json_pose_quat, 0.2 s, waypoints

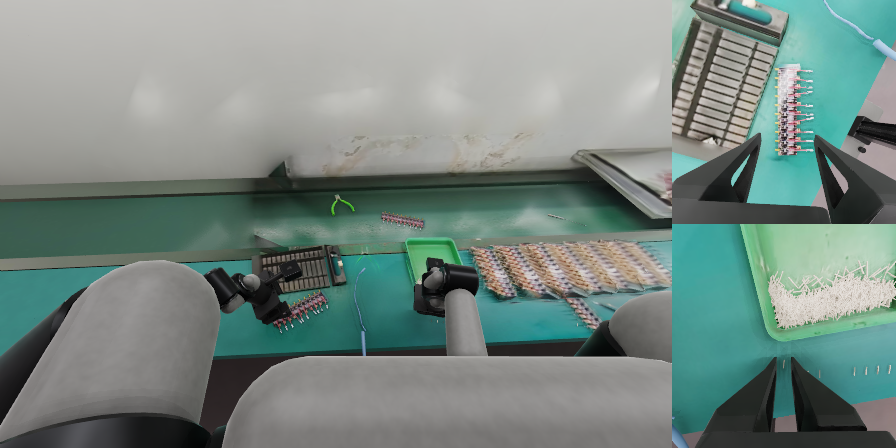R 417 -196 23, 27 -3 -96, -16 -99 -1, 17. L 405 190 65, 20 -41 -89, -88 -47 1, 66. Base. Camera 63 59 712, 70 -1 -72, 0 -100 1
{"right": {"position": [0.417, -0.196, 0.023], "rotation": [0.006, 0.987, -0.081, 0.137], "gripper": 0.017}, "left": {"position": [0.405, 0.190, 0.065], "rotation": [0.127, 0.833, -0.500, 0.199], "gripper": 0.066}, "base": [0.000, 0.000, 0.000]}

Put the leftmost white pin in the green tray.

{"right": {"position": [0.417, -0.197, 0.023], "rotation": [0.008, 0.987, -0.082, 0.137], "gripper": 0.018}, "left": {"gripper": 0.068}, "base": [0.000, 0.000, 0.001]}
